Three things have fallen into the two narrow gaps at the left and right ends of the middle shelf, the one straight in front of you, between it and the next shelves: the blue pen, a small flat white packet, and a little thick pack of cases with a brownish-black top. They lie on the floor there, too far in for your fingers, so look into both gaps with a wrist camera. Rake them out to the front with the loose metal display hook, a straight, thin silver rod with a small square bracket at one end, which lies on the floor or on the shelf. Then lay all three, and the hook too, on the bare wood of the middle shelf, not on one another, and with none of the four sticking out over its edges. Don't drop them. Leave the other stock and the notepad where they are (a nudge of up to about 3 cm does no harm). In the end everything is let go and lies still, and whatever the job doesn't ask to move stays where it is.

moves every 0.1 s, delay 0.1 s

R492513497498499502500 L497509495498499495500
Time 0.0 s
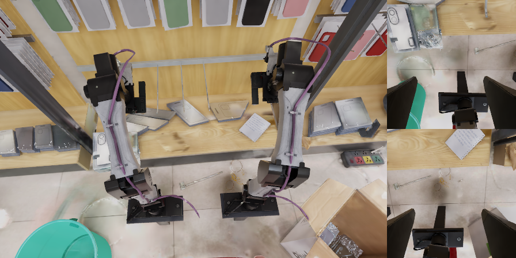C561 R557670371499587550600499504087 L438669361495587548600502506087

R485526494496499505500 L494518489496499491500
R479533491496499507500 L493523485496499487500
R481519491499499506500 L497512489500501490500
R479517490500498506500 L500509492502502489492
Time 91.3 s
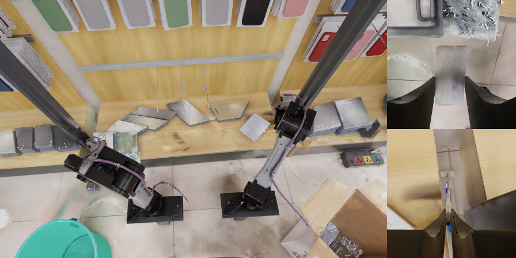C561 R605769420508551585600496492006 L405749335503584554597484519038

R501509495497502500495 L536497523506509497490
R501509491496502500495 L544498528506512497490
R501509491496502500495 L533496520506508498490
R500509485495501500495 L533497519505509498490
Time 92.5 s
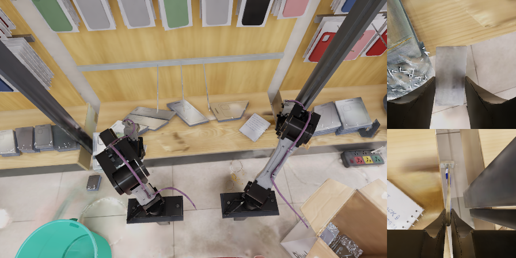C561 R605771408507556582600497494006 L433752358527579555596482479038

R502496482497498498495 L528512518499509502490
R502495479497498498495 L534515523498512503490
R502495484497499498495 L522509517499508503490
R503495484497498499495 L514510523500505506490
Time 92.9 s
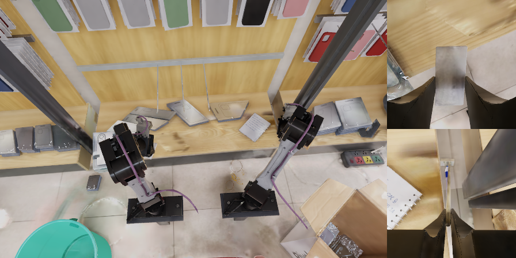C561 R606771403506558581600497494006 L441757363532581550593482469038

R504495482497498499495 L511514529500504508490
R504495478497498499495 L515520533498505510490
R503495484497498499495 L510513521498503508490
R504494484496498499495 L502514523499499509490
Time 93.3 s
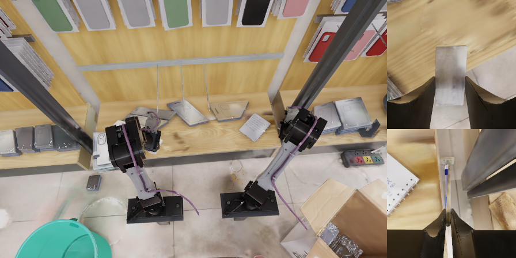C561 R607771398505560580600498495006 L446763372530584546592488462038

R504494481496498499495 L495517529500497511490
R505494479496498500495 L495522532500497512490
R507495475496497500495 L496524529499497509490
R509495472496496500495 L496524529500497505490
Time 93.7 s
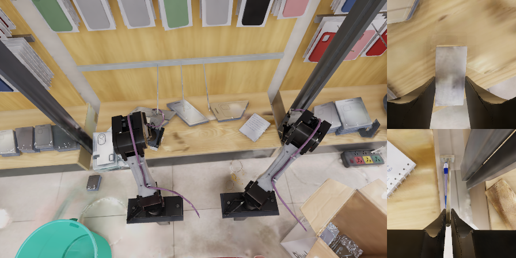C561 R608771392503563578600500496006 L445771380522587545593496463037

R507494469494496499495 L497520522501498503490
R505493468493496498495 L500516512
R504493468492496497495 L503507505
R503493468493497497495 L504504503
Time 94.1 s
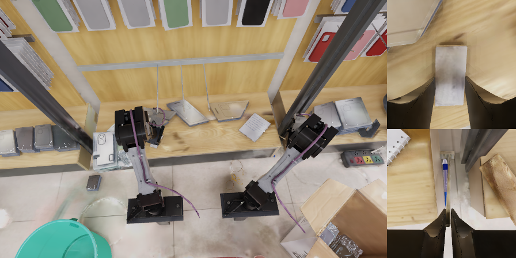C561 R611770382500568573600503498006 L442777386518587546594499465037

R502493467493497496495 L504504500499500501519
R502494466493497496495 L504504500499501501519
R502494467493497496495 L502491495499501501517
R502494467493497497495 L499478489
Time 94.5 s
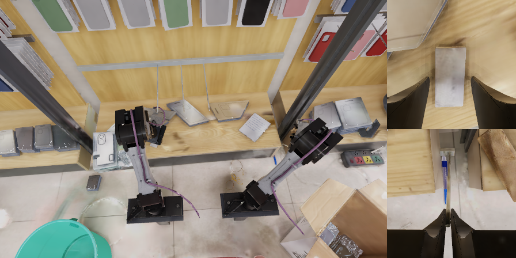C561 R612769370499574568600503498006 L443777387518587546594499465055

R500500500500500500495 L500500500500500500500
R500500500500500500495 L500500500500500500500
R498501501 L500502502
R496502497
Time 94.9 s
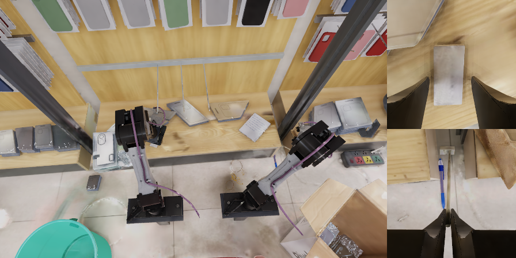C561 R613769368500574567600502498006 L443777387518587545594498465055

R497501499
R497501500
R496502489497499500495 L498486494
R496503478496499500495 L497473490
R496502472495498499495 L492460488500502498500
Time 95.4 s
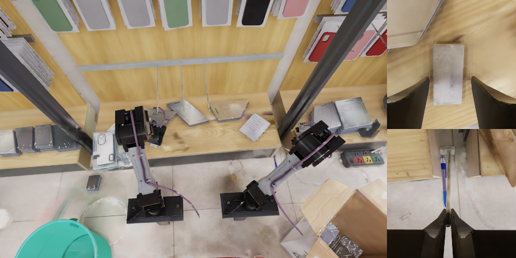C561 R612769367499575567600503498006 L443777385519588543594497465055

R497500470494499498495 L489450491503505497500
R496499474494498497495 L490453494505507497500
R497498476493499498495 L486457499507507496506
R497498476493499498495 L480458501507506496506
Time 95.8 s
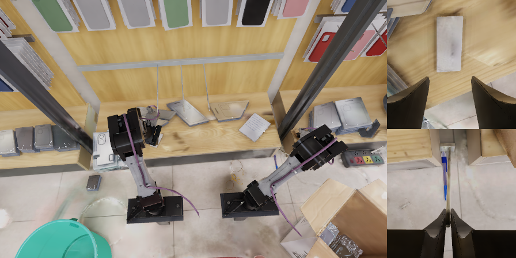C561 R612770359500577564600503497006 L439765379523589538593492464057

R498498474493499499495 L473456504508505496500
R498499480494499499495 L480462510510505498500
R498498480494499498495 L478464511512504499500
R498498479493499498495 L475466505510503499500
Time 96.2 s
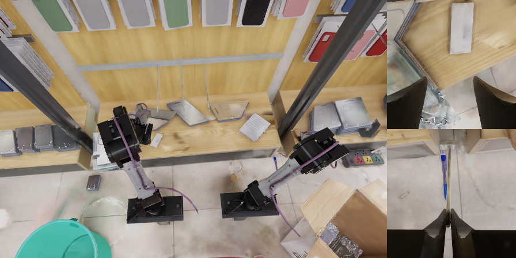C561 R613769353500579562600502497006 L430757377527588540592489463060

R498498474492499499495 L467464503510501499500
R498498479493499499495 L475468507510502500500
R498499479494498498495 L474469507511502501505
R498499478493498498495 L472469504510501500505
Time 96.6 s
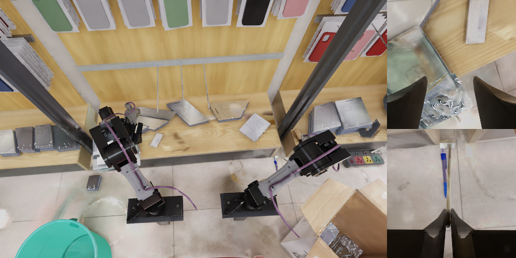C561 R613769349500581559600503496006 L421753376527586543593488465061

R498498474493498499495 L463467502511499501500
R499498479494498498495 L472471504510500502500
R500499484495498497495 L473474502510501502500
R501498487495498497495 L472475499509501502500
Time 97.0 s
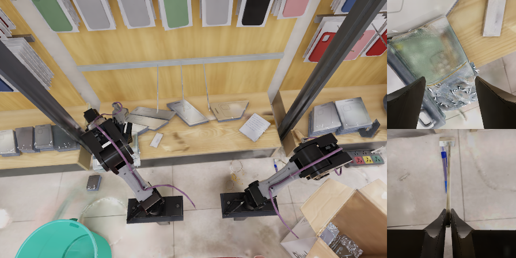C561 R612769343499582557600503497006 L410748374526584549594489469065

R501498487495499498495 L462474498510499502500
R501498488495499498495 L472478500509500502500
R504495493496498497495 L473483498508500502505
R506491496497497497495 L473487494506500501505
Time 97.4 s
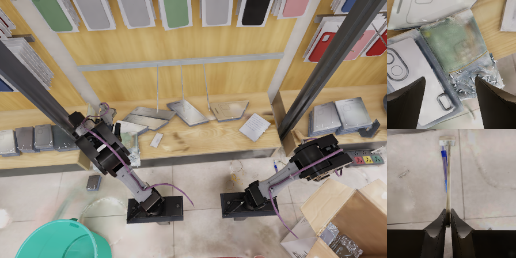C561 R612769342499583556600504497006 L399743372521581554596494472066

R509488499498497497495 L464487492507499501500
R512488501499497496495 L473490495506500501500
R517482505500497494495 L475492494506500501500
R520476507502497493495 L474493492506500501500
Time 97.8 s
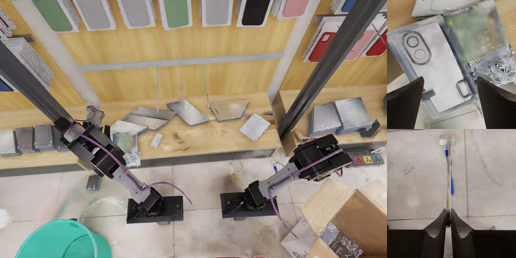C561 R610768341495584554600507498006 L388741368518579558597496476069

R523470510503496492495 L465494488506499502500
R523473510504496491495 L474494491506499501500
R521469509505497491495 L476496491506500501500
R517465508506498493495 L474498490506500501500
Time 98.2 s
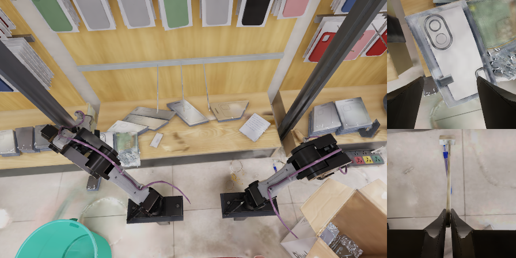C561 R612764342496583555600505500006 L377741362514578561598498480069

R517459507507499493495 L467500487506499502500
R519464508507498492495 L476499490505500502500
R517463507507499492495 L478501490505501501506
R513462506507499493495 L475503489506501501506
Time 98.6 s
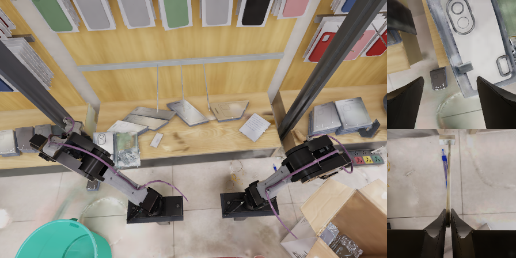C561 R613757342498581558600504499006 L368742357511576564599500484072

R511457505507499493495 L468507485507500502500
R513463506507499492495 L478505488506500501500
R513463506507499492495 L481507489505501501500
R510461504507499493495 L480510490506502501500
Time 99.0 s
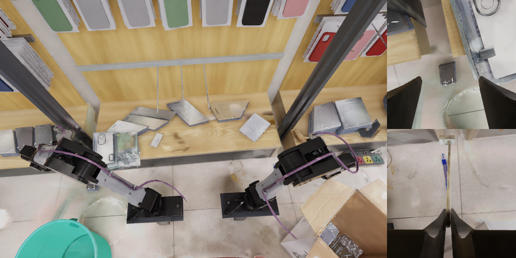C561 R612750341499579561600503498006 L359746351508575566599501487075

R508456503507500493495 L474515486506502502500
R511462505507499492495 L482511489506501501500
R513471507505498492495 L485514490506502501500
R511480506504498494495 L485517492507503501500
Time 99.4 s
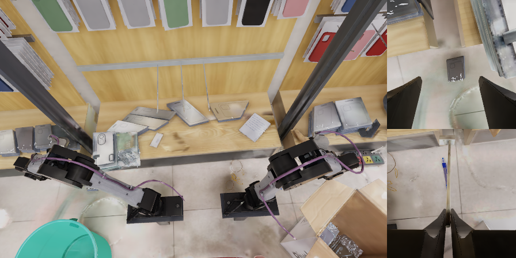C561 R612743341501577564600502496006 L351753345506573568599503488075

R510484505503498495495 L482525490507503501500
R510483505503498495495 L488519492506502500500
R510484505503498495495 L492520494506503500506
R510484505503498494495 L492522497507504501506
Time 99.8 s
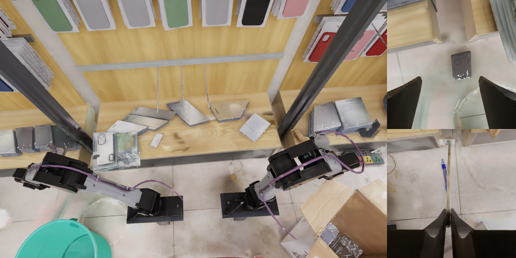C561 R612742341501577564600502496006 L347762340507571570599502488076

R510484505503498494495 L491530496507504500500
R510484505503498494495 L496523496506503499500
R510484505503498494495 L500524499506503499500
R510484505503498494495 L501524502507504500500
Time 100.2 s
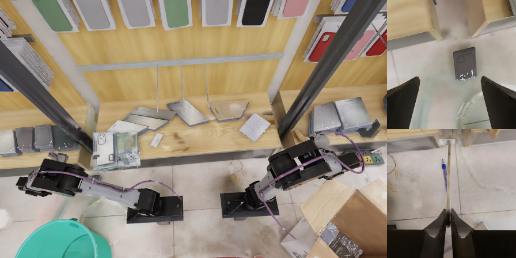C561 R612742341501577564600501496006 L345773337509569572599501486080

R510485504502498495495 L501532502507504500500
R507490503501499497495 L503525501506503499500
R503495501 L505525503506503500500
L504524506507504501500
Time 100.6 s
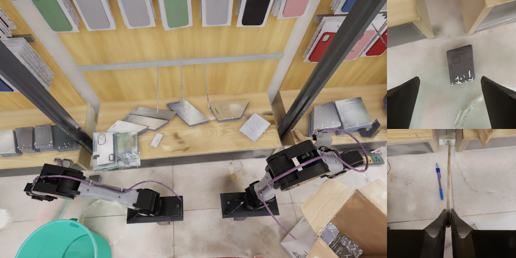C561 R614739342504575566600497497006 L347785336514566574599498483080

L506528507508505501500
L507524505507504500500
L507520505506503500500
L504513506506502501500
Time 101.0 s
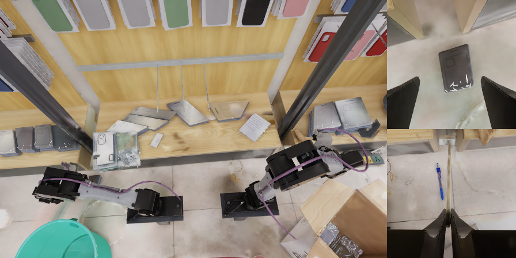C561 R614739342504575566600498497006 L350795337518563575598497479080

L503511506506502501500
L504510506506502501500
L504509505505502501500
L503506505505502501500
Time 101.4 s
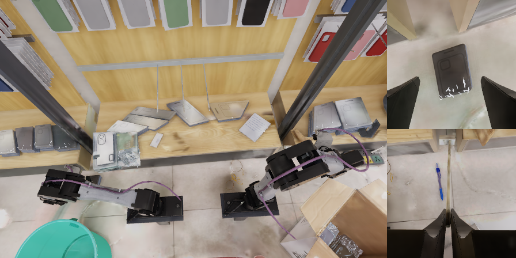C561 R615738342504575566600497497006 L352800337519562576597497478080

L501504506505501501500
L501503506505501501500
L502504506504501500500
L502504505504501500500
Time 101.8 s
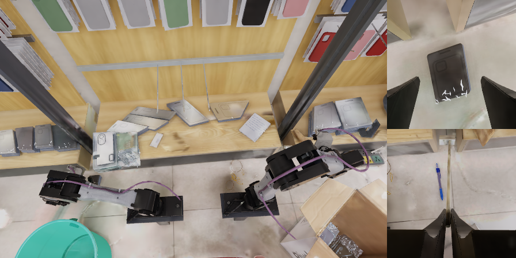C561 R615738342504575566600497497006 L353803337520561577597497477080

L502502505504501500500
L501499505504501501500
L499497505504501501500
L500496505504501501500
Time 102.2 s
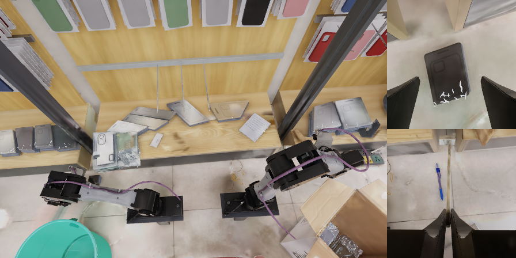C561 R615738342504575566600497497006 L354805337521561577597497476080

L499496505504500501500
L500496505504500500500
L502496505503500499500
L501496505503500500500
L501496505503500500500
L502496504503500499500
L501496504503500500500
L501496505503500500500
L502496505503500500500
L502496504503500500500
L502496504503500499500
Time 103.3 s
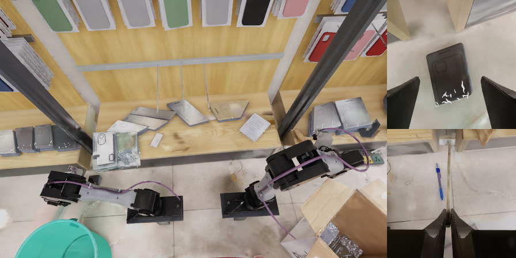C561 R615738342504575566600497497006 L353805338520560577597498476080

L503496504503500499500
L502496504503500499500
L502496504503500499500
L501496505503500500500
L501496505503500500500
L502496504503500499500
L503496504503500499500
L502496504503500500500
L502496504503500499500
L503496504503500499500
L502496504503500500500
L501505505503502499500
L502512506503504499500
L502513506503504500500
L505513506503504500500
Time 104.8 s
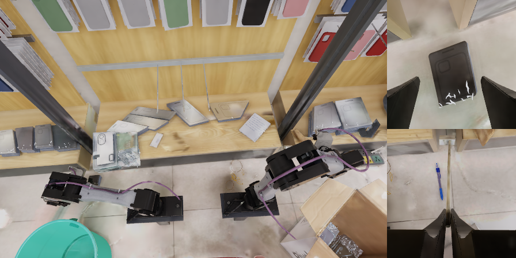C561 R615738342504575566600497497006 L352807338522560577597498474080

L503509507503503500500
L501507507503503501500
L502505507503503500500
L503505506503502499500
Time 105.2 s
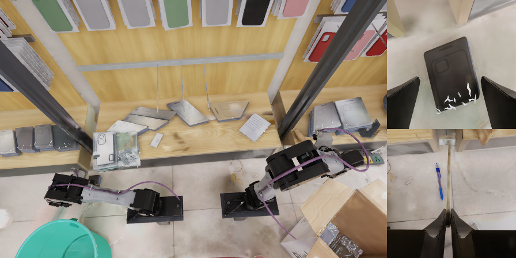C561 R615738342504575566600497497006 L352812338523560577596499472080

L503505506503502500500
L504505506
L504505506
L503502506502501499460
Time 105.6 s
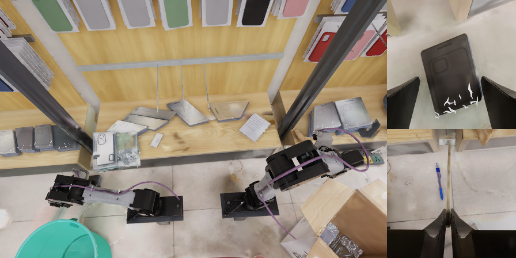C561 R615738342504575566600497497006 L352815338524560577596499471080

L503499507502501499460
L503497507502501499460
L502497506502501500460
L501496506502500500460
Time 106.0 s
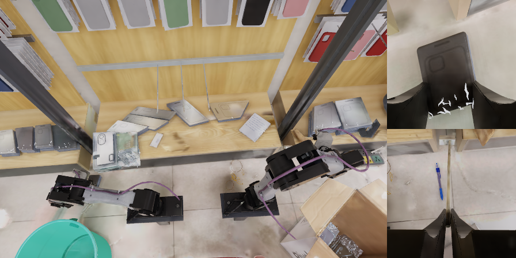C561 R615738342504575566600497497006 L353816338524560577596499471045

L502497506502500500460
L503496506
L503496506
L503496505
L503496505
L503496506
L503496506
L504496506
L503496506
L504496506
L503496505
L503496505
L504496506
L504496506
L504496506
L503496505
L503496505
L504496506
L504496506
L504496506
L503496505
L503496505
L503496504
L503497504
R496480505504494497495 L503482499
R492459511508487494495 L502467494
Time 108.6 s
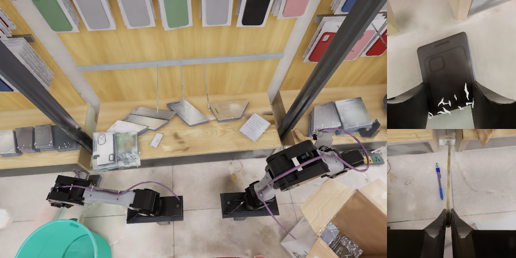C561 R614738342503575566600498498006 L353816338524559577596499471045

R487452523511480492495 L498452488497501500490
R483455534513476492495 L485436483493500503490
R476471535510476496495 L473428480490499507490
R473482533508477499495 L472428480488498508490
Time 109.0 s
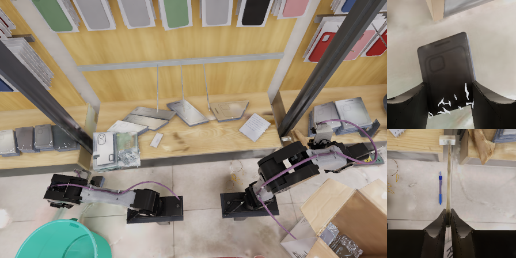C561 R609725347495571570599493515006 L359808334529562573595490471045

R475487530507480500495 L480436479486498505490
R475490529507481500495 L493444478485497502490
R473493528506481502495 L499448478484497501490
R472495527505481503495 L501446478483496502490
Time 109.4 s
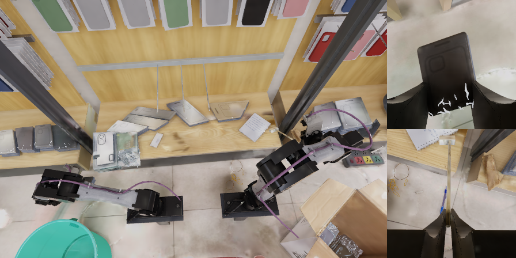C561 R601720355481568571593490535006 L355792327526573563596490472045

R481498520504487503495 L496455485488497503490
R481502519503487504495 L499453487489497503490
R476504519501486506495 L506452488489497503490
R471504523501483507495 L512447486487496502490
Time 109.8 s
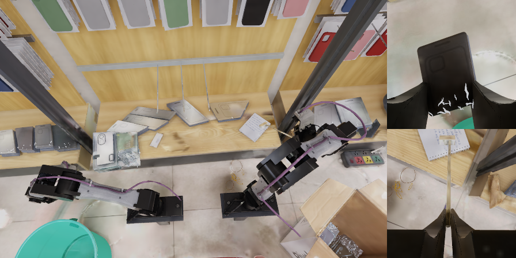C561 R593718361468567567586490550006 L358782321525582551596485477045

R479504518502488506495 L505454491490497503490
R479504518502488505495 L507454493490497504490
R474505518501487506495 L515455495489497503490
R468506521501483507495 L522451495487497503490
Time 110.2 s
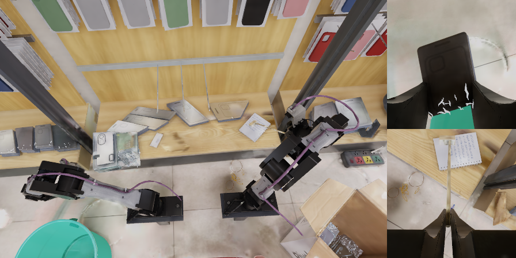C561 R587718365459566563579492561006 L361772317523587544597484482045

R477507515501488507495 L512458498491498504490
R477507515501488506495 L515459498491498504490
R474507515501487506495 L522461497491497504490
R467508518500484507495 L531457498489497504490
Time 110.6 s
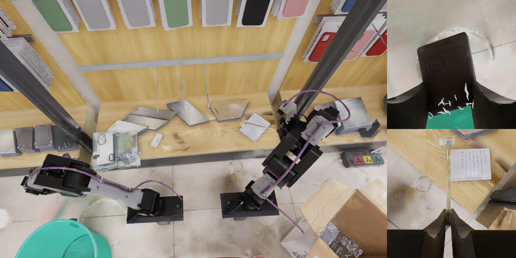C561 R578718370447565555568494573006 L368762315521592534597483486045

R476508514500488507495 L519463500492498504490
R475509513500488506495 L520465501493497505490
R472509513500487506495 L528469500492497504490
R465510515499484507495 L537467501491497505490
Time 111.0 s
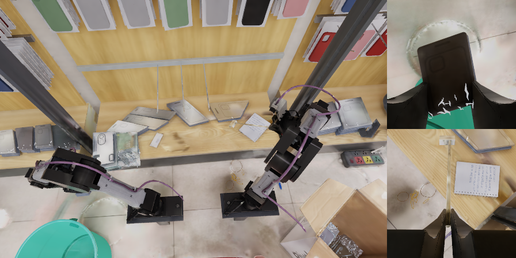C561 R570720373439564546557496582006 L377754315520595526598483489045

R474509511499489507495 L523472503494498506490
R475511511499489507495 L524475504495497506490
R472511511499487507495 L531479503495497505490
R465514513499484507495 L540479505494497505490
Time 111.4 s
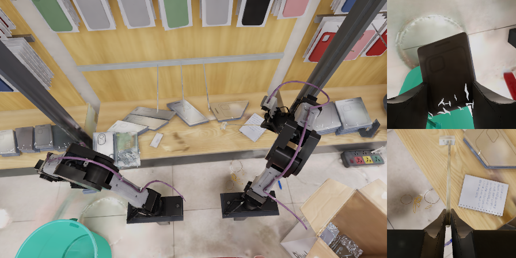C561 R562721376431563536545498589006 L387748317518596520598484491045

R473512509499488507495 L525481505496497506490
R474512508499489506495 L525485505498497506490
R471513509499487506495 L531490505498497506490
R464516510499484507495 L542490507498498505490
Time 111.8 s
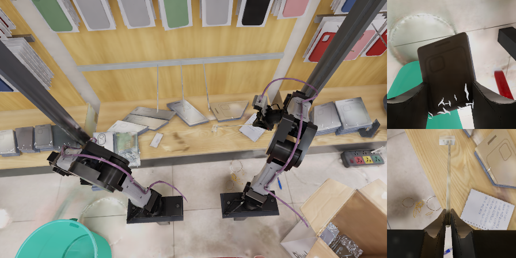C561 R555724379426562527534499594006 L396745319514597517599487492045

R472514507498489507495 L528490507499498505490
R474516506499489506495 L526495507501498505490
R473517507499488506495 L530500508502498505490
R466521508499485507495 L541501509502499504490
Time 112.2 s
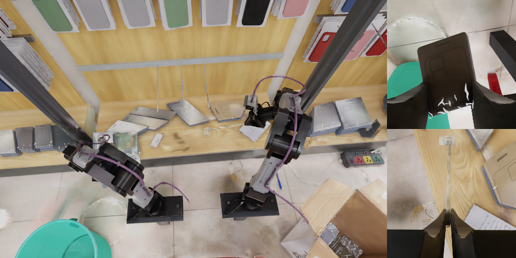C561 R547727381422560516520499598006 L406744322511598517599490492045

R473518505498489507495 L529498507502498503490
R481521502498493506495 L527501508503498502490
R488523502498497505495 L530506511505499502490
R488529502498497505495 L540509513506501501490
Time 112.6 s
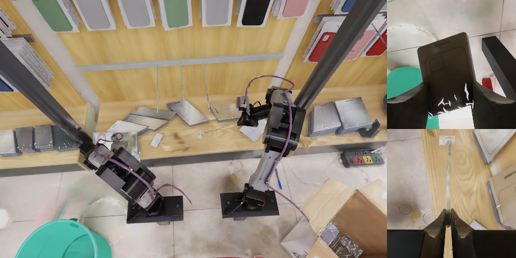C561 R541732383419558507508499600006 L418747325508598519599493490045

R488526498497498505495 L530505509505499500490
R492528493495498503495 L529506511506499499490
R496531491494499501495 L531509515508500499490
R498538488493500500495 L540511516509502497490
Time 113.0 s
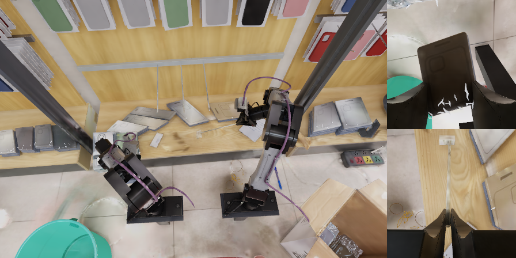C561 R541736386419559508506495600006 L426750329508597523599495487045

R497534485492500500495 L531507510507501496490
R500535482490500498495 L531507512507501495490
R503536483490500496495 L533508517509502496490
R506542483490500494495 L540511519511504494490
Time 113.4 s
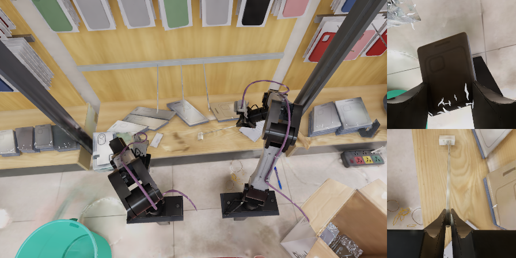C561 R541741387421561509506493600006 L436755334511595530598495481045

R506541481489500494495 L531507512507501494490
R508545478488501492495 L531506513507501494490
R510549477487501490495 L533506519509502494490
R512553475486501488495 L539509521510504493490
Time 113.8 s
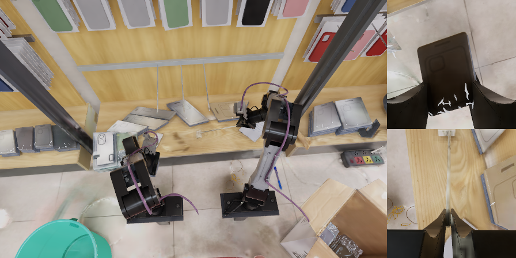C561 R543745388423563511506491599006 L444757340514591539597495476045

R509547474486500490495 L531508510505502493490
R508547473485500489495 L529507511505501493490
R508550473486500488495 L529505520508501494490
R508555473485501486495 L533505527510502494490
